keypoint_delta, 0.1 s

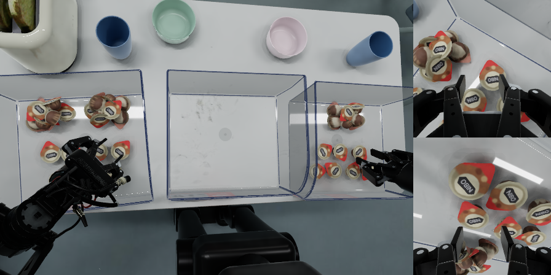R 564 650 0, -17 91 37, -90 0 -43, 50. L -128 647 15, 27 85 45, 65 18 -73, 50. Camera 709, 16 98 8, 99 -16 0

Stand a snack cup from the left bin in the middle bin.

R504507489494501496502500499 L502510488497501501499498502
